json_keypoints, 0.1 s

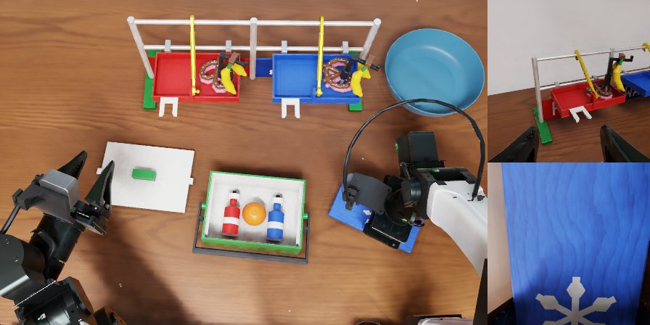R 233 -216 19, 6 15 -99, 90 -43 -1, 72. L 257 257 239, 93 -36 -3, -36 -93 0, 41. Camera 28 32 901, 33 1 -94, 1 -100 -1
{"right": {"points": [226.4, -233.9, 137.1, 191.7, -196.1, 19.2, 275.0, -235.6, 18.1]}, "left": {"points": [145.2, 299.4, 243.0, 246.4, 228.3, 239.4, 268.1, 285.2, 239.1]}}

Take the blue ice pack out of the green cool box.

{"right": {"points": [226.4, -234.0, 136.9, 193.6, -196.8, 19.1, 273.4, -234.6, 18.0]}, "left": {"points": [145.2, 299.3, 243.1, 246.3, 227.8, 239.4, 268.2, 285.5, 239.2]}}
